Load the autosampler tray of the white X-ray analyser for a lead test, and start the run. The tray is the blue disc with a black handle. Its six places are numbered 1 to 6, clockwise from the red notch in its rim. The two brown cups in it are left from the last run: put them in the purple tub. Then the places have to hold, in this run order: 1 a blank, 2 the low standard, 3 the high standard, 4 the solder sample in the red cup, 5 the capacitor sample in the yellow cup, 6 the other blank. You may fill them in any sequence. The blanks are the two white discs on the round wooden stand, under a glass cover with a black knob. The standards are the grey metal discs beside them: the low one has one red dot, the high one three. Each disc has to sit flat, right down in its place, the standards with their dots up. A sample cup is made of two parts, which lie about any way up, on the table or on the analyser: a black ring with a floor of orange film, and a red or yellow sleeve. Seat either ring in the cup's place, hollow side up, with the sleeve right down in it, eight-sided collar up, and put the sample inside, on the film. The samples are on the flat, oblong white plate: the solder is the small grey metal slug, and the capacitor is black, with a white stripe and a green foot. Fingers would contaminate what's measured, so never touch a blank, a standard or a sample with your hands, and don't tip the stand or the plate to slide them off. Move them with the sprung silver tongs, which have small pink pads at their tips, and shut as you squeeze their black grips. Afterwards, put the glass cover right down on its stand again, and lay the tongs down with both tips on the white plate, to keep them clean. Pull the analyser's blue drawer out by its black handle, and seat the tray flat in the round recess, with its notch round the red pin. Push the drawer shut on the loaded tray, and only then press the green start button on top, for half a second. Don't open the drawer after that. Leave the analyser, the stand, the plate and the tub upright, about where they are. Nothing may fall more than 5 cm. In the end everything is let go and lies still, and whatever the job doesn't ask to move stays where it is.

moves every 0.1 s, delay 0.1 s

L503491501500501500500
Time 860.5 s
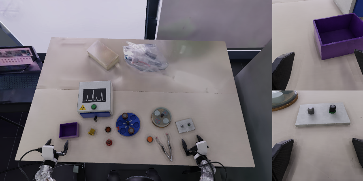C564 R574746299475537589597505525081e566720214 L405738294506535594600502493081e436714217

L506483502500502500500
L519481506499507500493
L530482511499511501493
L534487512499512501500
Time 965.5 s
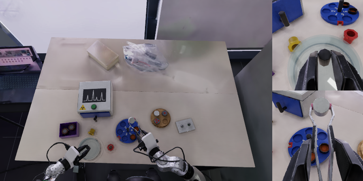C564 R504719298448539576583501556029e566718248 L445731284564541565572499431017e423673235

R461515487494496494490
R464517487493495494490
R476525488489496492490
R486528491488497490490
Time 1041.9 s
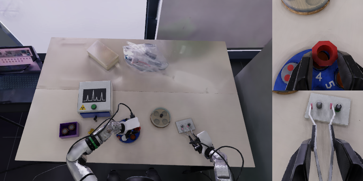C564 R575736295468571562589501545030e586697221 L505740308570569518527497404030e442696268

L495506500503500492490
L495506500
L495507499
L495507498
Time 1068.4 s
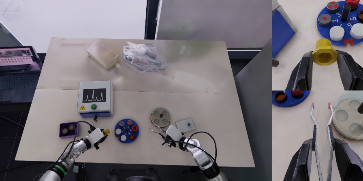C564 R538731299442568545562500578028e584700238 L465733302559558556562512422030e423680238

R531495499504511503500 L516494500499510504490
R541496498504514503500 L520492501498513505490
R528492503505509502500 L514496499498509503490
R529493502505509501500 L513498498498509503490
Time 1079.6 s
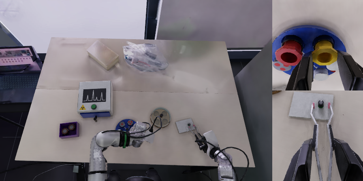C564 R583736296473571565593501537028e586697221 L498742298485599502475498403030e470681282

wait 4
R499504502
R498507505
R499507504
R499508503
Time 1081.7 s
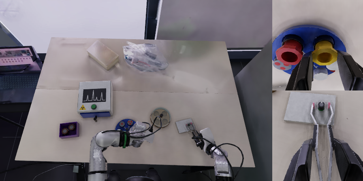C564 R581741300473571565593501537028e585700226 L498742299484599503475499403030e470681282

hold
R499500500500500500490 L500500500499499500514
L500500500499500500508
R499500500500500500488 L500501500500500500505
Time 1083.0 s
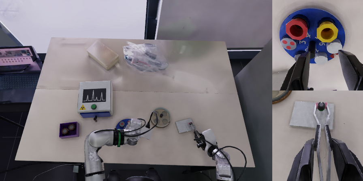C564 R580735299471564571593501537023e585699222 L494732301490599506482504402038e464676281

R470486499507488501490 L491492502504494488500
R467492497503487500490 L491494502504494488500
R463496495500486499490 L490494503505493488500
R463499494498486499490 L490495503505493488500
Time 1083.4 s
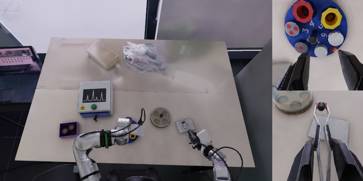C564 R569730299460558571587498550023e584700221 L488729302504599510494510401038e453677278

R463501493497486499490 L491495504505493488500
R461501493497486498490 L489495505506492487500
R464501493497487498490 L490495505505493488500
R464502492496486498490 L491495506506493487493
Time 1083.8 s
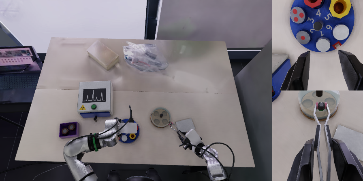C564 R556729298450560562576497565023e585699225 L482729303515598516508515401038e443681273

R462503492496486497490 L490495507506493486493
R465504492496487498490 L490495506506493488500e481504480
R464505490495487498490 L491493507507494488500e483502480
R463505490495486497490 L490495505506493487500
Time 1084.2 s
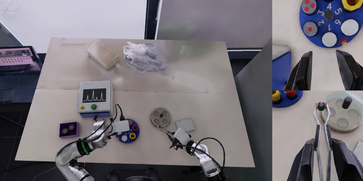C564 R543729297442563552564497576023e585698231 L477728306526593524520519404032e435684266

R466504491495487497490 L490497504505493487500
R466506490495487497490 L491493507507493487500
R463507489494486497490 L489492508507492486500
R465506490495487497490 L488493507506492488500
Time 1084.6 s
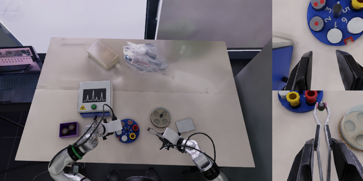C564 R530728296437566540550497586023e584699241 L472729306536588531532520407032e430686258

R466510490495487497490 L488492508507492487500
R465513491495487497490 L487492509507491486500
R468512494496489497490 L488492508507492487500
R484511496497494497490 L486490510508491486500
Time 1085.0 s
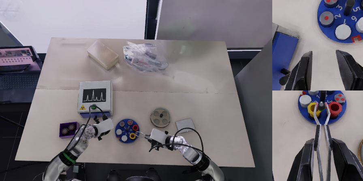C564 R517729294432569526535499594023e579701251 L467729308544580540545519413032e426687250

R496508498498498498490 L482491510509489484500
R501503500 L478491512509487483500
L479487514511487482500
L478487514511487482500
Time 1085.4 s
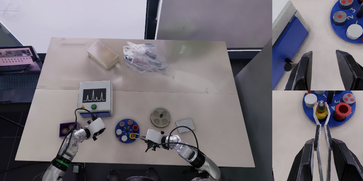C564 R514732293433571522531500595023e577702254 L460729310551569552560515421032e424689243

L478490512510487481500
L479490512510488483500
L481491511509489485500
L484493508507491488500
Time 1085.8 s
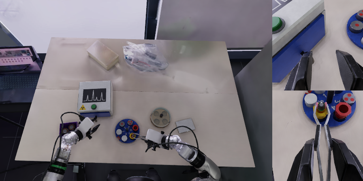C564 R514732293433571522531501595023e577702254 L452728314554552566574508433032e424693238

L491494504504495492500
L494498503503496494500
L495500504502497494500
L495502505502496494500
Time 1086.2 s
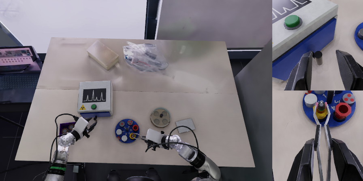C564 R514732293433571522531500595023e577702254 L449727317553544572579505439032e425696236

L495503504502496495500
L496505503502497495500
L495505503502497495500
L497503502501498497500
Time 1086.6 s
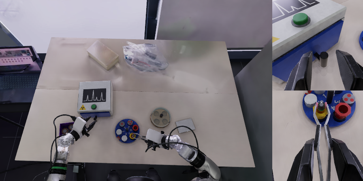C564 R514732293433571522531500595023e577702254 L447728319553538576582500443032e426700237

L499502500
hold
hold
L501501498
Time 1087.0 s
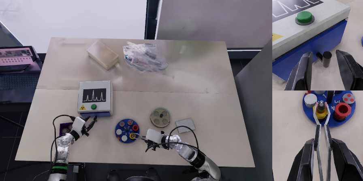C564 R514732293433571522531500595023e577702254 L447729319552537577583499444032e426701237

hold
hold
hold
hold
hold
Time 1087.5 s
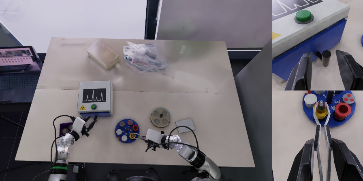C564 R514732293433571522531500595023e577702255 L447729319552537577583499444032e426701237

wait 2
R499503500499500499490
R499506500
R499506500
R498506500
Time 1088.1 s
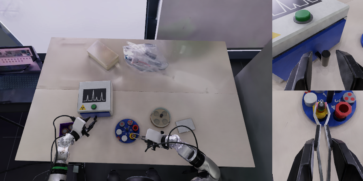C564 R514732293434572521531501595023e577702255 L447729319553537577583499444032e426701237

R497507500
R498506500
R499503500
R499502499
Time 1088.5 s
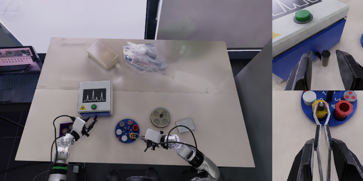C564 R514734294433571522531500595023e576702255 L447729319553537577583499444032e426701237

R499502498
R499502498
R499502498
R500502498
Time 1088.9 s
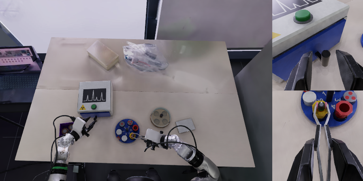C564 R514734294433571522531500595023e576702255 L447729319553537577583499444032e426701237

R500501499
hold
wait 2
R500501499499500499514 L502505501
L505511502
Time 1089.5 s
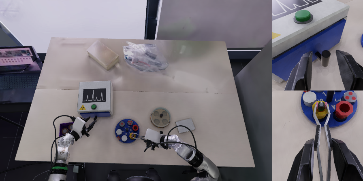C564 R514734293434572521531501595026e576703255 L447729319553537577583499444032e426701237

R499499500500500500494 L507516505
R499497502502500501486 L507520506
R499497502501500501490 L504515504
R499497501501500501494 L502509501
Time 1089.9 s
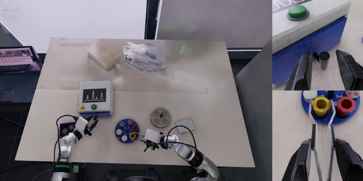C564 R514735293434573521531502595030e576703255 L449733321553536577583499444032e428704238

R500490501501500502494 L501505500
R500483501501500503493 L501504500
R501480501503501509490 L501503500
R502481500505501514504 L502503500
